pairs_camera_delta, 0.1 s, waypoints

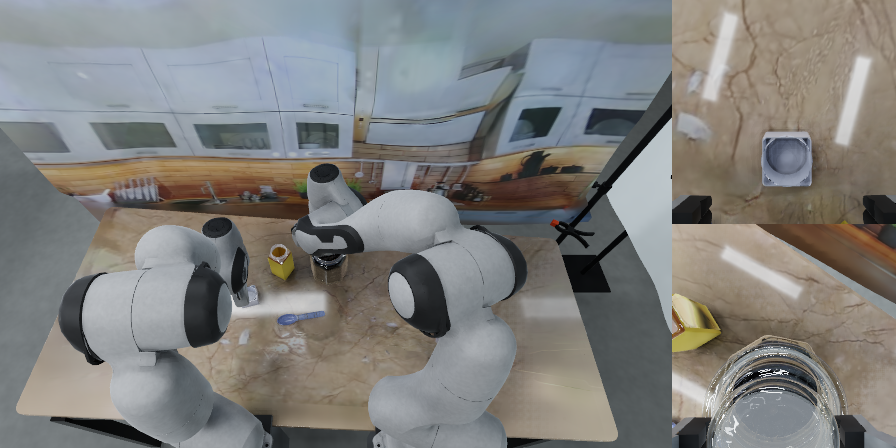R -25 34 1169, 1 54 84, 87 -41 26, 62. L -274 166 1171, 1 56 83, -26 -80 55, 78. Camera 1191, 0 -56 -83

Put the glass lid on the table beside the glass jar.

R: position x=+3 y=-1 z=-12 rotation rx=-1.3 ry=-0.6 rz=-0.6 grip=-8 | L: position x=+0 y=+0 z=+1 rotation rx=+0.2 ry=-0.2 rz=+0.0 grip=-1
